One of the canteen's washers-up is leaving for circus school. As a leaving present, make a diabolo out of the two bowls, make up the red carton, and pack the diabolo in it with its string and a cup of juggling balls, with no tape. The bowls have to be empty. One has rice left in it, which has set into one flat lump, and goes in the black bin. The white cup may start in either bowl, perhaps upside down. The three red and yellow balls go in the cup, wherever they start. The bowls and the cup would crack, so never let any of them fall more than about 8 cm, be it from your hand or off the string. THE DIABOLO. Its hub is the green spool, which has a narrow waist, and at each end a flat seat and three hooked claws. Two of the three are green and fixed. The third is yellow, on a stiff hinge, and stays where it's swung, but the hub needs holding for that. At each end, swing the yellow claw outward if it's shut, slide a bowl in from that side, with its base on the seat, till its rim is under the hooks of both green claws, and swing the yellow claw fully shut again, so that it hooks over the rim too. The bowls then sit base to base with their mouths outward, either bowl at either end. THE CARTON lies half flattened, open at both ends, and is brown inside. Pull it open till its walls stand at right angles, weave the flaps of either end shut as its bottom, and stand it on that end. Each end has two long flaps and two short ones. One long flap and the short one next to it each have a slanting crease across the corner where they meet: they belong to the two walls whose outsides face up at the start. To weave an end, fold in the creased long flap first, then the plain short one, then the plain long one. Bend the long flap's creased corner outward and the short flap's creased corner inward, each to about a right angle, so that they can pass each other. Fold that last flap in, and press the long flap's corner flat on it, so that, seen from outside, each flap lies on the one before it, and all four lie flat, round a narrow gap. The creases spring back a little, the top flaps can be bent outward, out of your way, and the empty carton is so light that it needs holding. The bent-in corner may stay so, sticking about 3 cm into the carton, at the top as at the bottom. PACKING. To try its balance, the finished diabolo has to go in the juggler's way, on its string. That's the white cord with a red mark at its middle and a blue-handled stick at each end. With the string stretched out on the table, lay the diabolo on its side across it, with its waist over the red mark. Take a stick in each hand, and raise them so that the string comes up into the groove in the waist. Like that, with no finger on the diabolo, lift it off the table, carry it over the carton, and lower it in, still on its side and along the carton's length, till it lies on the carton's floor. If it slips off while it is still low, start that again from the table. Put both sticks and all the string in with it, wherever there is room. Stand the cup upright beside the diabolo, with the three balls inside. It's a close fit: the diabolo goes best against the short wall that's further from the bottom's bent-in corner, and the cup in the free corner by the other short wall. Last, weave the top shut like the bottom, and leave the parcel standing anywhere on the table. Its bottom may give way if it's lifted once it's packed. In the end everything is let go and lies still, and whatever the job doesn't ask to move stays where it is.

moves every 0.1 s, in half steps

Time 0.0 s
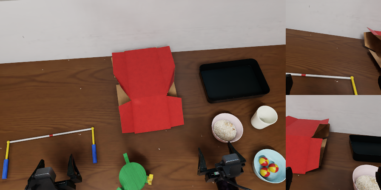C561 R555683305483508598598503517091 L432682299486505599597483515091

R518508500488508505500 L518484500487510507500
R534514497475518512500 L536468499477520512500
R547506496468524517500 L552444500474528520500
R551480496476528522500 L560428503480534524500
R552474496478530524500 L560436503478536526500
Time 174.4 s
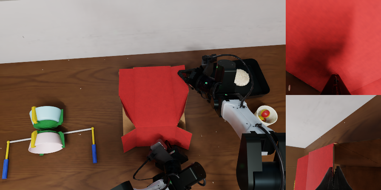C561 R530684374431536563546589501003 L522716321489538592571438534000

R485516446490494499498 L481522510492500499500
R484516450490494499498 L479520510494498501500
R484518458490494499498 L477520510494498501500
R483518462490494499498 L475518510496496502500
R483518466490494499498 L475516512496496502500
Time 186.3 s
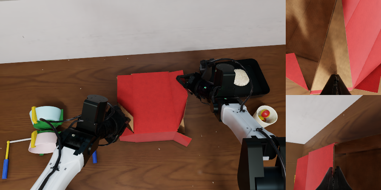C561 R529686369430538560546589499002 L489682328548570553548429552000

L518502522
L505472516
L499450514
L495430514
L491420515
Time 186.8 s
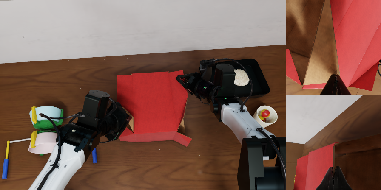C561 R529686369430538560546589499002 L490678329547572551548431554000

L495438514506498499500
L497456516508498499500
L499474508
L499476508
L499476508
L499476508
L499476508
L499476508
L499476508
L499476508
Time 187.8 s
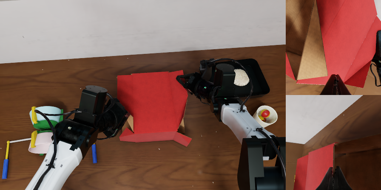C561 R529686369430538560546589499002 L489673330547571552547430554000

L499480508
L498488504
L498496502
hold
hold
L488498527500510502500
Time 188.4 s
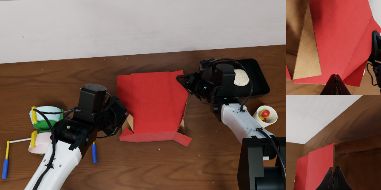C561 R529686369430538560546589499002 L490672331547571553547429553000

L475498554500522502500
L476504568502528500500
L484522569500536500500
L490522565498542500500
L495516564500540498500
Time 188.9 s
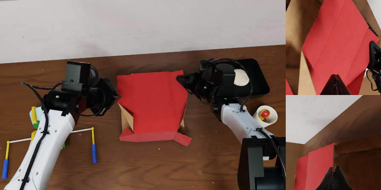C561 R529686369430538560546589499002 L481670345551572546555431547000

L504528565504532496500
L514542565504524496500
L517550558500516496500
L506566547496510498500
L495576538496506498500
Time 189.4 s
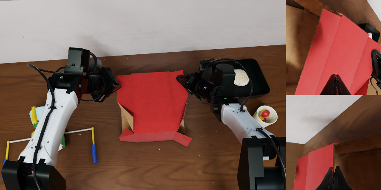C561 R529686369430538560546589499002 L481676356556571542560430539000

L488580525496504496500
L485588509494504496500
L497602494490504497500
L509612487486506497500
L529608486486506497500
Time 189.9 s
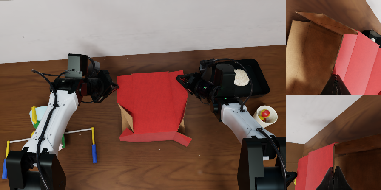C561 R529686369430538560546589499002 L478686362557569546559428535000

L543606486486504497500
L560596485484504499500
L576590482480502498500
L558578481480500500500
L534570481480498500500
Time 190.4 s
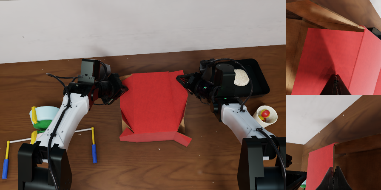C561 R529686369430538560546589498002 L486692363558567546559426533000

L491568485485502491500
L462568493492508479500
L451568490492510475500
L434564492496514472500
L438550493501518468500
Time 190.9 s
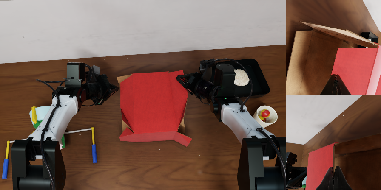C561 R529686369430538560546589498002 L476696366565559548551419530000

L453542490503520470500
L469542511500520474500
L485538537500518478500
L496530544501516484500
L502524550499512488500
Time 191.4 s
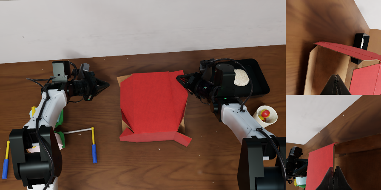C561 R529686369430538560546589498002 L467699373574550545544413525000

L501520562499508492500
L501522562501506492500
L514530551499506494500
L527534538495504494500
L533534533495504494500
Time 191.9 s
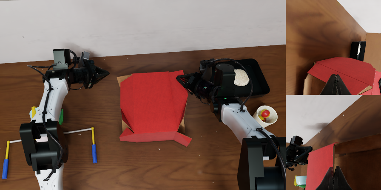C561 R529686369430538560546589498002 L466698386575547546543412520000

L531534517491504493500
L540536503488504495500
L544536498488504495500
L547534496488502495500
L542536498490502495500
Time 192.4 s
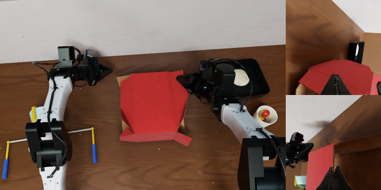C561 R529686369430538560546589498002 L470698389576546545542411519000

L538538497488502497500
L535542493486500497500
L535542495486500497500
L533542495488500497500
L529544492486502497500
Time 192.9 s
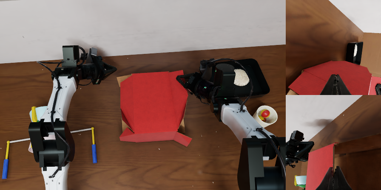C561 R529686369430538560546589498002 L474697389576546546542411519000

L523546490486502497500
L519546490486500497500
L517546491486500497500
L517546489486502497500
L517546489486502499500
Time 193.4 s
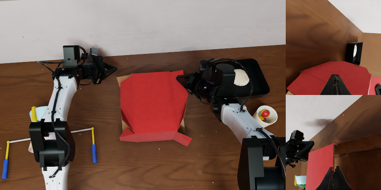C561 R529686369430538560546589499002 L474697389576546546542411519000

L517546489486502499500
L519544492488502497500
L519542492490502497500
L517542491490502497500
L517544489488502497500
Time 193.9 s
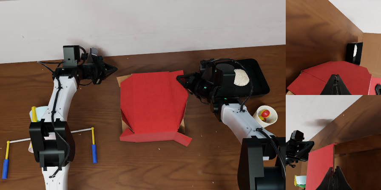C561 R529686369430538560546589499002 L474697389576546546542411519000

L517546489486502497500
L519546490486502497500
L517544489488502497500
L517544489488502497500
L517546489486502499500
L517546489486502497500
L517544489488502497500
L519544492490502497500
L517544491488502497500
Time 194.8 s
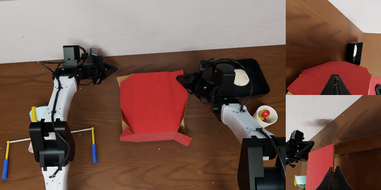C561 R529686369430538560546589499002 L474697390576545546542411519000

L517546489486502497500
L517546487486502497500
L517546487486502497500
L517546487486502499500
L517546487486502499500
L490524471484500505500
L466502455481498510500
L461482438485496517500
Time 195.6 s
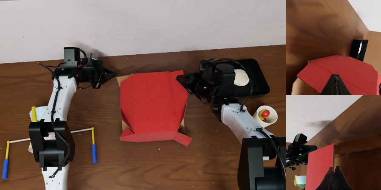C561 R529686369430538560546589499002 L473701384575553540544415530000

L462454432494494522500
L475446446502496518500
L495458437500496520500
L507486422492496519500
L509504422488494519500
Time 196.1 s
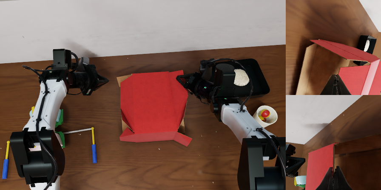C561 R529686369430538560546589499002 L467693373567562542551421534000

L525502424490494519500
L541502421492496521500
L537502441493496515500
L543512466495496508500
L548526480496496504500
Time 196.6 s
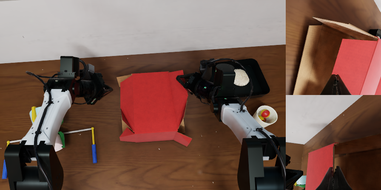C561 R529686369430538560546589499002 L472692362559569542560428535000

L560544477490496501500
L568548478490496499500
L566546484492496497500
L560552485490496499500
L560550485488496499500
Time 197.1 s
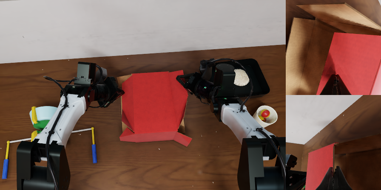C561 R529686369430538560546589499002 L482697362558569543560428534000

L566552484486498499500
L552552480484498499500
L538554477484500497500
L540552477484502497500
L548550478484504497500
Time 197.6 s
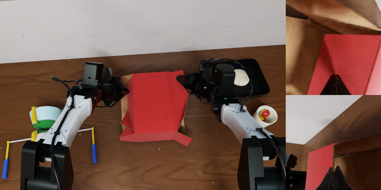C561 R529686369430538560547588498002 L487697363556569546560428535000

L558548479484504497500
L564546479484504497500
L558544479484506495500
L550542480486506495500
L544538480486508495500
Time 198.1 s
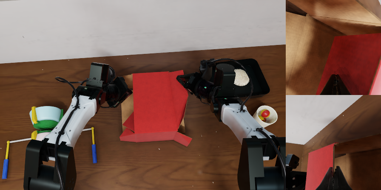C561 R529686369430538560547588498002 L490699363554570546560429538000

L544536480489508493500
L515534485493512485500
L487532489498516478500
L467534489498516474500
L445538487498518472500
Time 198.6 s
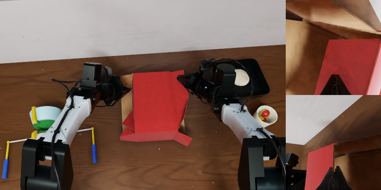C561 R530686370430538561547588498002 L488697364561564547556424533000

L435540488501518470500
L445540485500520472500
L454544500498520474500
L462542517498520476500
L476534524500516480500
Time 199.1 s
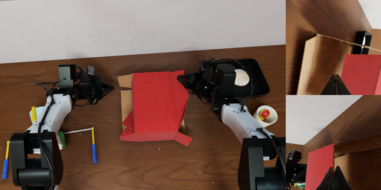C561 R530686370430538561547588498002 L471699369572552546545415526000

L488522541501514484500
L499516556501512490500
L505520561501510492500
L515530556499506494500
L522534546497504494500
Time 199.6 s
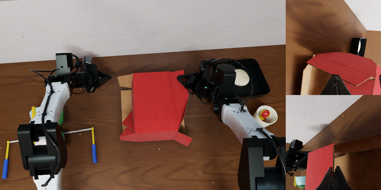C561 R530686370430538561547588498002 L469699382575548545543412521000

L529534539493504493500
L526534522491504493500
L538532507491504493500
L546532498488504495500
L549532496488504495500
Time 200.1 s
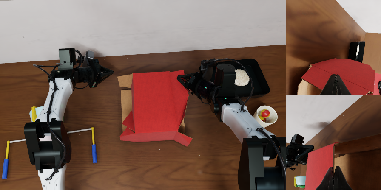C561 R530686370430538561547588498002 L471698387576547545542412520000

L544534498490504495500
L538536499490502495500
L534538501490500497500
L534540499488500497500
L534542499488500497500
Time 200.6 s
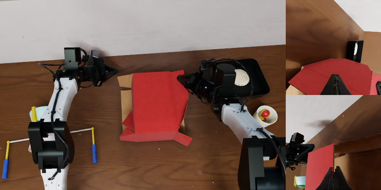C561 R530686370430538561547589498002 L476698387577546545542411520000

L528542498488500497500
L522542496488500497500
L518542496490500499500
L516544495490502499500
L516544495490502499500
